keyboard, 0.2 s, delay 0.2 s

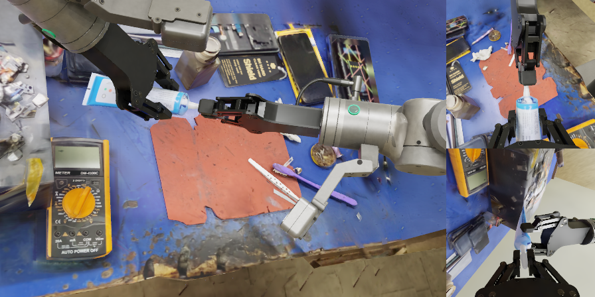R 165 479 276, -87 45 21, -49 -84 -22, 10. L 116 497 290, 75 66 -7, -17 8 -98, 32. Camera 708, 33 85 40, 93 -36 0

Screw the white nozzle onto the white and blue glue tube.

R> d1 s1 x10 L> d2 r1 x32
